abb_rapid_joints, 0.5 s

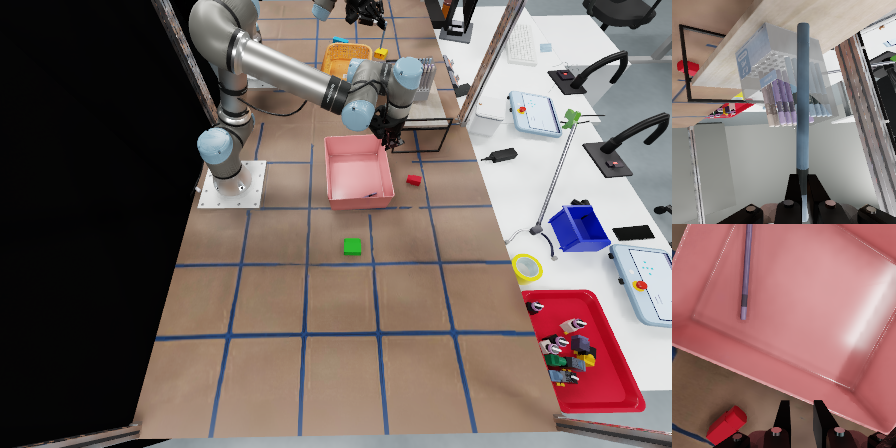R joints 76 -74 91 -104 -83 136, 602 -354 209, -3 13 -99, -49 86 13, 17. L joints -80 -97 -121 7 41 -143, 613 136 366, 68 -65 -34, 73 65 21, 7. Camera 420 -1111 979, 0 49 -87, 100 -1 -1
T_ROB_R: MoveAbsJ [75.6,-73.9,91.0,-104.4,-83.1,135.9], vmax, fine, tool0;
T_ROB_R: g_MoveTo 17.5;
T_ROB_L: MoveAbsJ [-80.4,-97.0,-121.1,7.5,40.9,-142.8], vmax, fine, tool0;
T_ROB_L: g_MoveTo 7.0;

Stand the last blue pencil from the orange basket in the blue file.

T_ROB_R: MoveAbsJ [74.5,-67.0,97.8,-114.6,-95.9,141.0], vmax, fine, tool0;
T_ROB_R: g_MoveTo 17.3;
T_ROB_L: MoveAbsJ [-90.0,-116.2,-99.8,29.6,44.7,-175.2], vmax, fine, tool0;
T_ROB_L: g_MoveTo 0.4;
